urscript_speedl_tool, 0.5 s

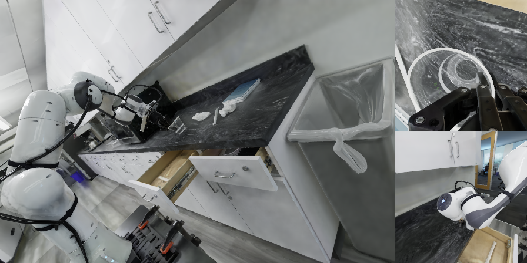R -329 266 1070, 48 84 -26, -72 54 43, 8. Camera 324, -19 31 93, 85 53 0

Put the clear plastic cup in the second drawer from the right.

speedl(in_tool([0.005, -0.018, -0.033, 0.00, 0.00, -0.01]), a=5)
rq_move(233)
